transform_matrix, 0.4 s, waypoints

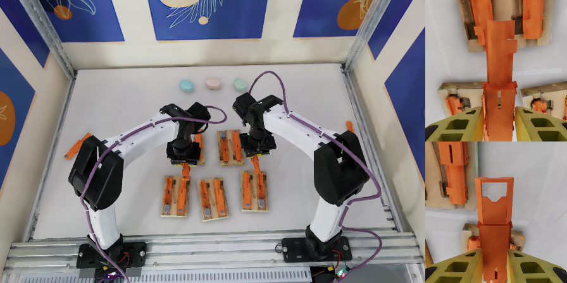R 285 -139 89, 2 0 -100, 11 -99 0, 18. L 263 83 82, -1 -1 -100, -8 -100 1, 22. Camera -178 -4 954, 51 0 -86, -3 -100 -2
right matrix: 0.993 0.115 0.018 0.285 0.115 -0.993 -0.001 -0.139 0.018 0.003 -1.000 0.089; gripper: 0.018
left matrix: 0.997 -0.076 -0.012 0.263 -0.076 -0.997 -0.008 0.083 -0.011 0.009 -1.000 0.082; gripper: 0.022

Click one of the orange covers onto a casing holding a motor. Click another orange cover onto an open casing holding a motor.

right matrix: 0.998 0.052 0.033 0.358 0.052 -0.999 0.011 -0.055 0.034 -0.009 -0.999 0.086; gripper: 0.003
left matrix: 0.992 0.126 0.011 0.167 0.126 -0.992 -0.022 0.025 0.008 0.023 -1.000 0.083; gripper: 0.009
